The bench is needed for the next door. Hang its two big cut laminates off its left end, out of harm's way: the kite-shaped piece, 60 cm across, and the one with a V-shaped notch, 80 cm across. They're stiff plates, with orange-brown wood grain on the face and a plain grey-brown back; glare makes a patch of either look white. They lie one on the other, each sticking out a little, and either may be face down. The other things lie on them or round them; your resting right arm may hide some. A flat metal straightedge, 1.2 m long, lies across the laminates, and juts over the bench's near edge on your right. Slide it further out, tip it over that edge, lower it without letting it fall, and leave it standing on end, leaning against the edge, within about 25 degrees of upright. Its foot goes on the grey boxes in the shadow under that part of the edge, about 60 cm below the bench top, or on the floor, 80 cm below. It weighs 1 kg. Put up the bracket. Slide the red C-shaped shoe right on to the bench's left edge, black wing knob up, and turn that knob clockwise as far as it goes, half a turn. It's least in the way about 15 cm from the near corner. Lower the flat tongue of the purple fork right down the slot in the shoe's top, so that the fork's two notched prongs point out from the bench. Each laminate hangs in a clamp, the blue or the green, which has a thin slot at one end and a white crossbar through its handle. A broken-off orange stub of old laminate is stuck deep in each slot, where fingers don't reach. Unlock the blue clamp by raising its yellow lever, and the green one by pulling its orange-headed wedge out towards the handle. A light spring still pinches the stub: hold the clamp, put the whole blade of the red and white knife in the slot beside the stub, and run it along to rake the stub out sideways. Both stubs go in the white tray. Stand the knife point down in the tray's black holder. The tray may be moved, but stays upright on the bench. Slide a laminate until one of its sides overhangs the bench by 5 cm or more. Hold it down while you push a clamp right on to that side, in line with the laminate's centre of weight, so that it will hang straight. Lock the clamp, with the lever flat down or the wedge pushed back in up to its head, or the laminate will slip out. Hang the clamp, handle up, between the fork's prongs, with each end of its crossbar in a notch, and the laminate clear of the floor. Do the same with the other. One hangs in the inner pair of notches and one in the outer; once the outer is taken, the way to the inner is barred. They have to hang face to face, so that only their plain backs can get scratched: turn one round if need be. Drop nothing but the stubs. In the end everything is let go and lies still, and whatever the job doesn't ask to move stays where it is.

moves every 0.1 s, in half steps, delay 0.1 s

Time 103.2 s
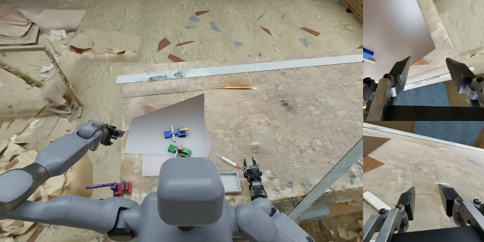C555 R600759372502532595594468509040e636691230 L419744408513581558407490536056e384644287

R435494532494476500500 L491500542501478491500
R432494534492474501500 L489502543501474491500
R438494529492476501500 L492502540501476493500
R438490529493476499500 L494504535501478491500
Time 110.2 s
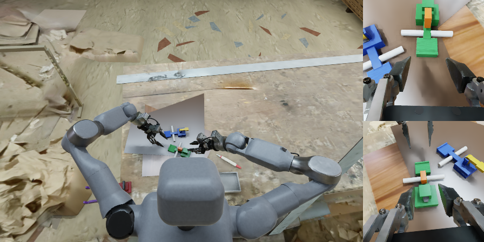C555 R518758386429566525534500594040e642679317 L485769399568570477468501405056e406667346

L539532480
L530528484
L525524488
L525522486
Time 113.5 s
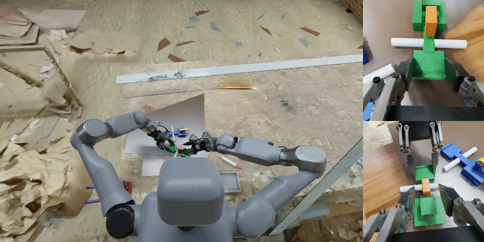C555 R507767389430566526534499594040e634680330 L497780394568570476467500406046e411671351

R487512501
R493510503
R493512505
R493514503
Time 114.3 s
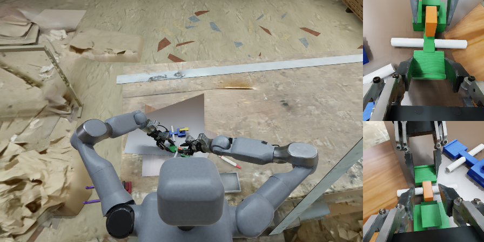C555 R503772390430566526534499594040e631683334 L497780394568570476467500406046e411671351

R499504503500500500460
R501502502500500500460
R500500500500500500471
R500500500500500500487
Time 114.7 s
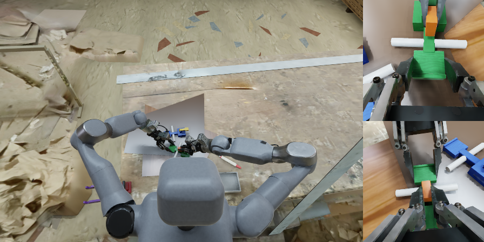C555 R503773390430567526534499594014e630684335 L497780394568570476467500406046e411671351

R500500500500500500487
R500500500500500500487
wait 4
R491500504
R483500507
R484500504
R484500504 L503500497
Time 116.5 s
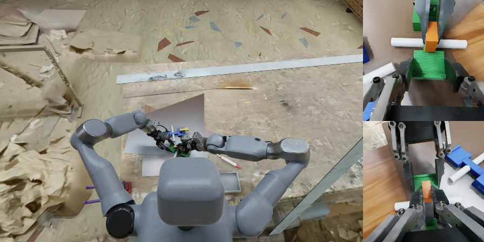C555 R497773393430566526534499594016e626684340 L497780395568570476467500406046e411671350

R502506499498500501523
R502502499500500500508
hold
hold
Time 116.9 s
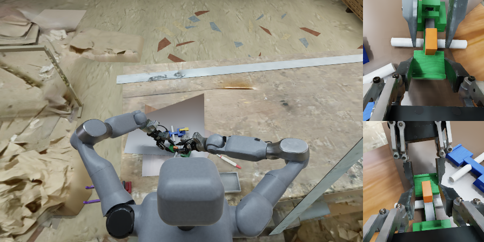C555 R497774392429566526534500594040e626684340 L497780394567570476467500406046e411671350

hold
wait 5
R511474496 L500500500500500500514
R525446492 L500500500500500500512
R530430490 L500500500500500500510
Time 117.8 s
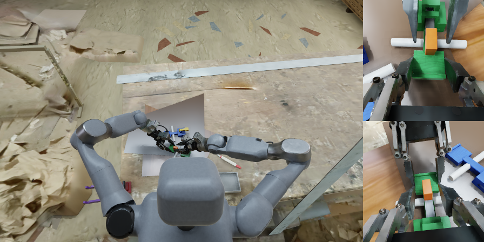C555 R500770391430566526534500594040e629683337 L497780394567570476467500406053e410670350

R535430501501496502460 L482458509
R542432509501492502460 L467416515
R547462542501486504472 L465410527503496503512
R542490563503482507491 L471430524502496506512
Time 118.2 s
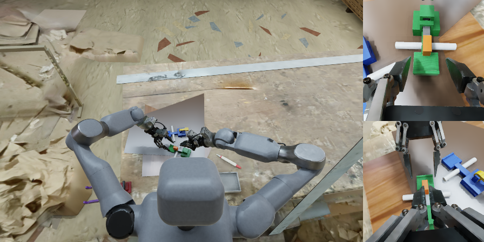C555 R506758392426565520526500597000e633679331 L492768396567570476467499406059e408666347

R540508564500486506500e494516511 L479450517501496504509
R536518559500484504500 L484472526503490507500
R532518565500480506500 L485488532503484512500
R537522571500482504500 L488494529501484514500
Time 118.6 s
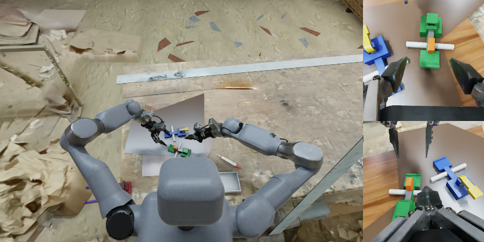C555 R513759403421561509512501599000e631681334 L489762400564574481473498404068e407661344

R539524571500482504500 L488498529501482514500
R537524571500480506500 L489502532502482516500
R538524573500480506500 L488504530502482516500
R538524573500480504500 L491502532502482516500
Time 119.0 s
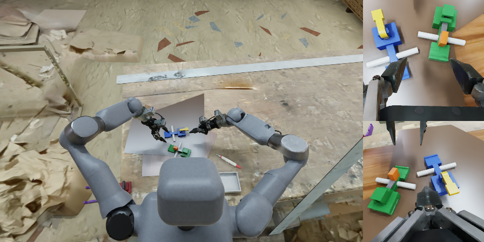C555 R521763415418557495495501600000e622686344 L487762406558581489486497401068e410657344

R534522570501482504500e430554556 L488502529501482514500
R528520564502484506500e427558550 L490502528503484514500
R519514548500490504500 L490502519502488510500
R509510529 L492502523501486513500
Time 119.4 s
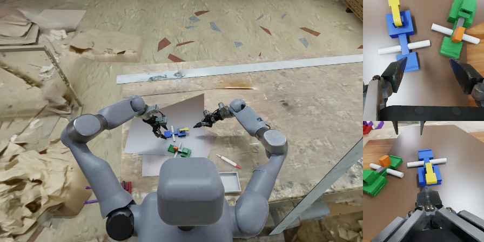C555 R527766426417554485482500598000e610693353 L486763411551586496497497400068e413653344

R501502513 L488504530502482516500
L489500532503484514500
L491498521503490507500
L490500519501490508500
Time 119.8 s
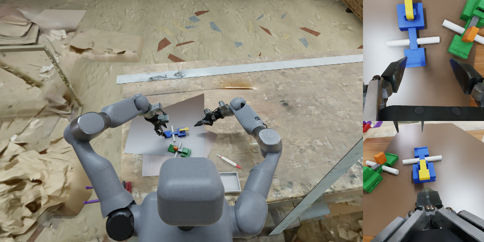C555 R527767428417554485482500598000e607695355 L485763415544590501507498400068e416651345

L490500519501490508500
L491500521503490507500
L489500522503490507500
L491500521502490510500
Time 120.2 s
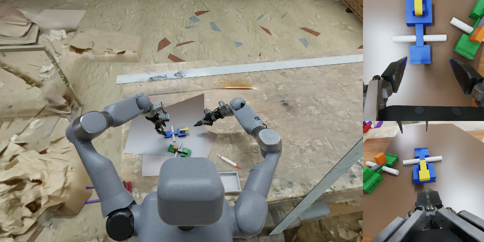C555 R527767427417554485482500598000e607695355 L484764418539592504514499401068e418650346

L489498522502490510500
L491496516502494506500
Re498490501 L494498511
Re498490501 L494498507
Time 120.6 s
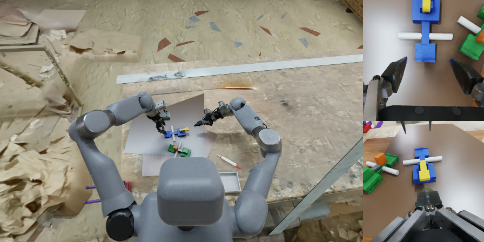C555 R526766427417553485482500598000e607695355 L483764420535594506518500402068e420649346

R502502499 L494498507
R503500501 L494498507
L494498507
L494498507
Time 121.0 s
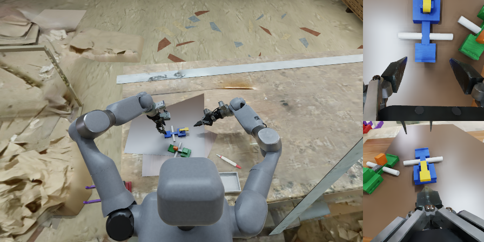C555 R526766427417554485482500598000e607694355 L483764420535594506518500402068e420649346

L494500507
L495500504
L497500503
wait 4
L507526501
L514548503
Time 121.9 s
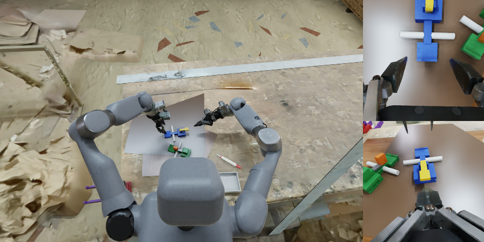C555 R527766427417554485482500598000e607694355 L483765421534594507519501402068e421650347

L519552499
L516540502
L512522504
L510518503
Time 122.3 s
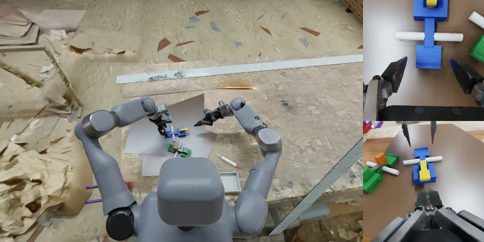C555 R527766427417554485482500598000e607694355 L485774421534594506519500402068e423655351

L512516502
L511518500
L511516500
L510514503
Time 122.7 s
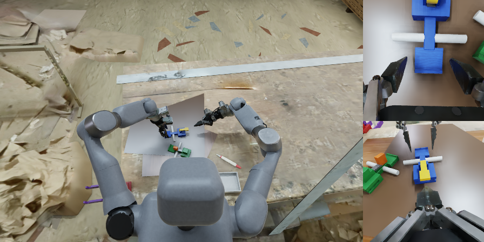C555 R527766427417554485482500598000e607694355 L486778421534594507519500402068e423657352

L510512503
L509512501
L507510501
L506504500
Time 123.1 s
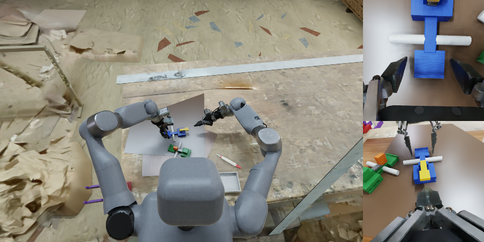C555 R527766427417554485482500598000e607694355 L487780422534594506519500402068e424658353

L504500500
L504498500
L504498500
L504498500
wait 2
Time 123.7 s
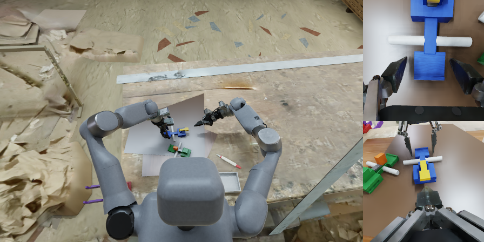C555 R527766427417554485482500598000e607694355 L488780422534594507519500402068e424659353

hold
hold
L500500500500502500460
L500500500500502500460
L498500501500500500460
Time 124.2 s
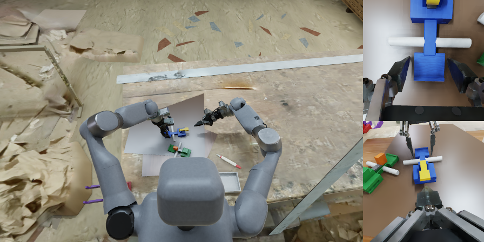C555 R527766427417554485482500598000e607694355 L488780422534594506518500402046e424659353

L497500499500500500460
L497500499500500500460
L497500499500500500460
hold
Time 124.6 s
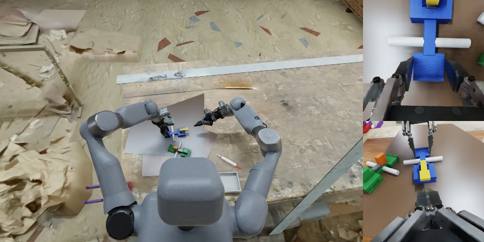C555 R527766427417554485482500598000e606695356 L488780422535594506518500402046e424659353

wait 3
R480524497
R461546494
R453558484
R452544482
R452530487
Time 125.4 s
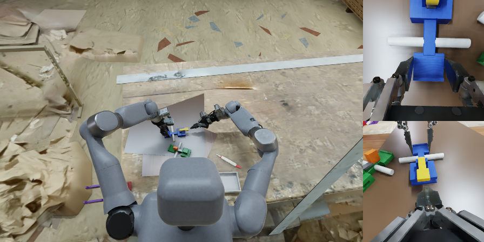C555 R519775426417554486483500599000e604697357 L488780422535594506518500402046e424659353

R464498491499498498500
R479474491500498494500
R486454497503500492500
R484446498503500492500
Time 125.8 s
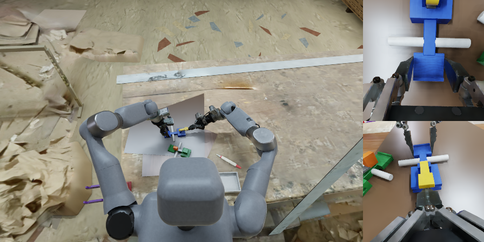C555 R514773425419558486483500598000e603694357 L488780422534594506518500402046e424659353

R476450494501498493500
R473456496501498493500
R481476497
R490490497
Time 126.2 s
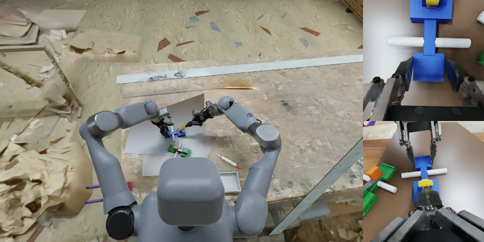C555 R510764425422561486482500598000e604688357 L488780422534594506518500402046e424659353

hold
hold
R520462503
R541424505
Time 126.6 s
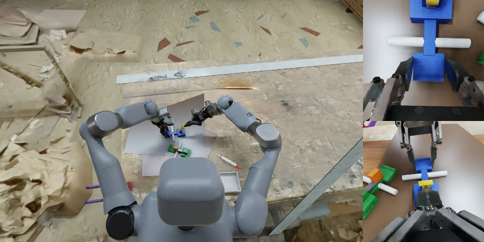C555 R511763424423562485481501598000e605685356 L488780422534594506518500402046e424659353

R557410508503506501540
R558422499503508501540
R559456476499510498540
R560482461499514496540
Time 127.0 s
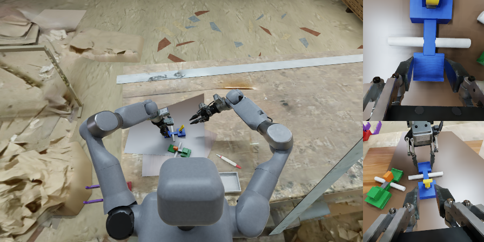C555 R523749423422562489487500599039e614679349 L488780422534594506518500402046e424659353

R553496460499514496531
R551502456499514496519
R552504451499514496507e569504430
R555506450499516496500e567510426
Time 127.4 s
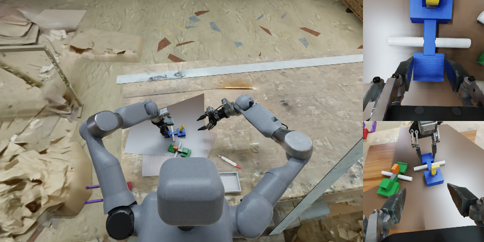C555 R534750415424565497498501600069e627676337 L488780422534594506518500402046e424659353

R550502452499516498500
R551502450499516498500
R552504451500516496500
R554506451500516496500
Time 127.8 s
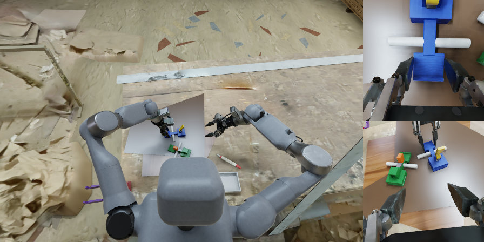C555 R545751406426567507510502599070e639678322 L488780422534594506518500402046e424659353

R554504451499516496500
R554504453499516496500
R552504453499516498500
R552504451499516498500
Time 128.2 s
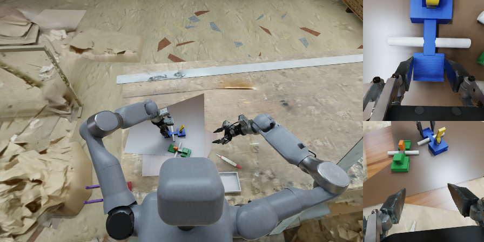C555 R556753397430570514522502598070e646681305 L488780422534594506518500402046e424659353

R552506453499516496500
R551504454500516496500
R553504455501518497500
R551502456499518498500
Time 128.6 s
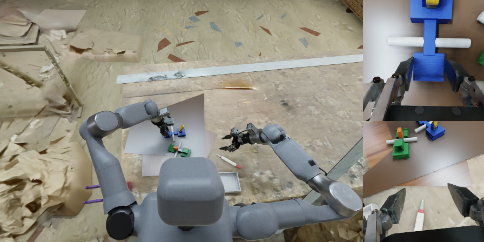C555 R567755387435572522533501594070e650688288 L488780422534594506518500402046e424659353

R553502455499516498500
R551502454501516497500
R548502459501516497500
R526498473500510500500e495510448
